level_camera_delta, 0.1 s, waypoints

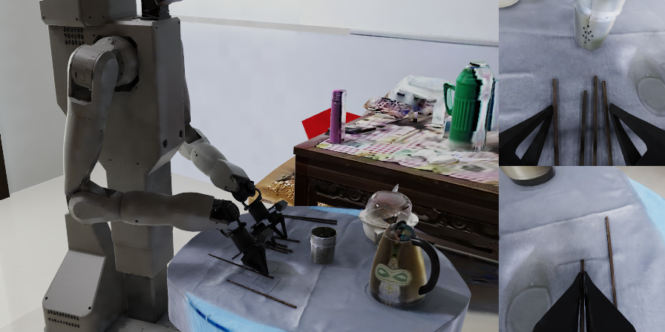R 46 902 1540, 57 72 -39, -57 1 -82, 5. L 101 923 1791, 58 71 -40, -49 -9 -87, 89. Camera 941, 0 34 94, 100 0 0

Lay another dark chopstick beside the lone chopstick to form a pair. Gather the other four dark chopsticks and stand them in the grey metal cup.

R514495452499494501495 L498503491505500498501
